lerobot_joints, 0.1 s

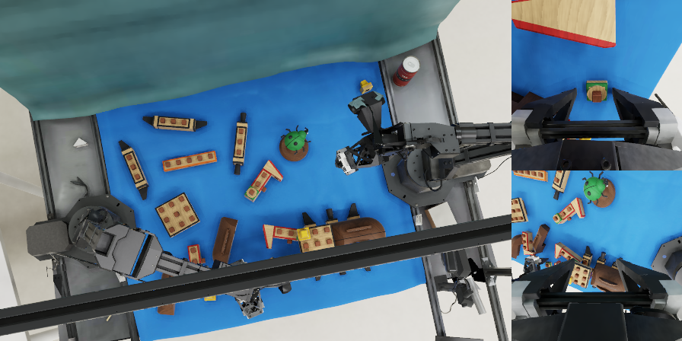R joints -9 -37 28 0 75 78, 23 -224 274, 5 33 -94, 23 -92 -31, 66. L joints -30 27 5 -2 56 -40, -232 90 16, 0 1 -100, -98 -20 -1, 55. Camera -193 47 1399, 20 -3 -98, -18 -98 0
{"right_j1.pos": -8.5, "right_j2.pos": -36.5, "right_j3.pos": 28.4, "right_j4.pos": 0.1, "right_j5.pos": 74.9, "right_j6.pos": 78.1, "right_grip.pos": 97, "left_j1.pos": -30.4, "left_j2.pos": 27.5, "left_j3.pos": 5.3, "left_j4.pos": -2.4, "left_j5.pos": 56.1, "left_j6.pos": -40.3, "left_grip.pos": 81}

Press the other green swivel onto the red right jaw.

{"right_j1.pos": -8.3, "right_j2.pos": -35.0, "right_j3.pos": 28.7, "right_j4.pos": 0.0, "right_j5.pos": 75.1, "right_j6.pos": 78.2, "right_grip.pos": 98, "left_j1.pos": -30.4, "left_j2.pos": 28.0, "left_j3.pos": 5.3, "left_j4.pos": -2.4, "left_j5.pos": 56.2, "left_j6.pos": -40.2, "left_grip.pos": 77}
